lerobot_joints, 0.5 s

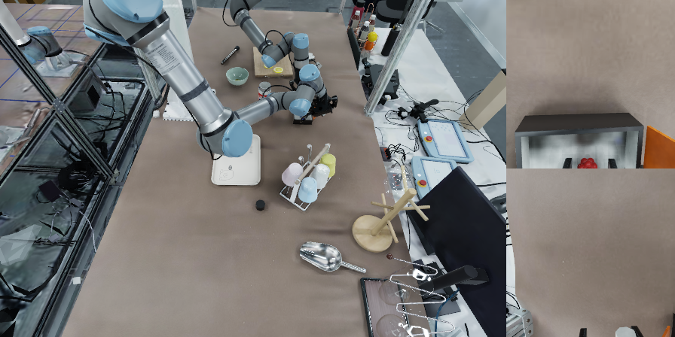R joints 47 -47 69 -50 104 -210, 719 -154 123, 45 24 -86, -88 0 -47, 44. L joints -41 -141 -60 -121 -112 206, 628 93 27, 17 -14 -98, 98 0 17, 36. Camera 413 -1138 1000, -3 58 -81, 100 6 0
{"right_j1.pos": 47.1, "right_j2.pos": -46.5, "right_j3.pos": 68.7, "right_j4.pos": -49.9, "right_j5.pos": 104.1, "right_j6.pos": -209.6, "right_grip.pos": 50, "left_j1.pos": -40.5, "left_j2.pos": -141.3, "left_j3.pos": -59.7, "left_j4.pos": -120.8, "left_j5.pos": -111.7, "left_j6.pos": 205.6, "left_grip.pos": 41}

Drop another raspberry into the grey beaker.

{"right_j1.pos": 47.1, "right_j2.pos": -46.5, "right_j3.pos": 68.7, "right_j4.pos": -49.9, "right_j5.pos": 104.1, "right_j6.pos": -209.6, "right_grip.pos": 50, "left_j1.pos": -40.4, "left_j2.pos": -141.3, "left_j3.pos": -59.8, "left_j4.pos": -120.7, "left_j5.pos": -111.6, "left_j6.pos": 205.5, "left_grip.pos": 41}
